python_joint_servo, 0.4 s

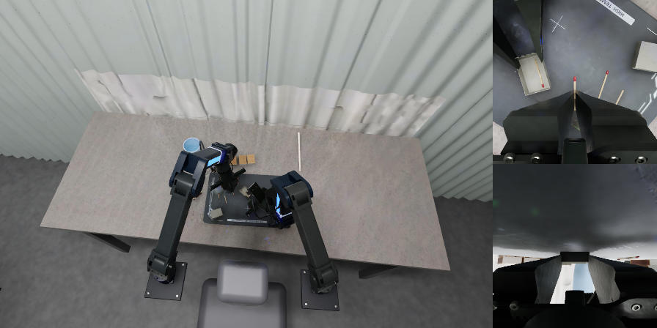R joints 27 148 46 69 -18 -14, 364 -3 15, 55 65 -53, -77 64 0, 32. L joints -19 143 99 -53 15 -53, 367 77 49, -25 -20 -95, -57 82 -2, 1. Camera -100 -21 1161, 48 3 -88, 6 -100 0
right.servo_j([0.475, 2.586, 0.806, 1.197, -0.321, -0.243])
right.gripper.move(0.032)
left.servo_j([-0.323, 2.499, 1.724, -0.928, 0.265, -0.918])
left.gripper.move(0.001)

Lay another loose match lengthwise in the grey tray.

right.gripper.move(0.021)
left.servo_j([-0.384, 2.592, 1.888, -0.969, 0.375, -1.170])
left.gripper.move(0.000)
